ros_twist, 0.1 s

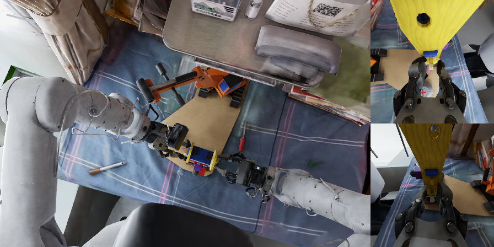R 296 -69 138, 6 99 -13, 100 -6 0, 24. L 300 35 142, -15 -85 -51, -99 15 4, 23. Camera 218 8 1192, 16 4 -99, 27 -96 0

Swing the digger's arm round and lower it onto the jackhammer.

right_twist: {linear: {x: -0.013, y: -0.145, z: 0.036}, angular: {x: 0.00, y: 0.00, z: 0.00}}
right_gripper: {position: 0.024}
left_twist: {linear: {x: 0.003, y: 0.141, z: 0.062}, angular: {x: 0.00, y: 0.00, z: 0.00}}
left_gripper: {position: 0.024}
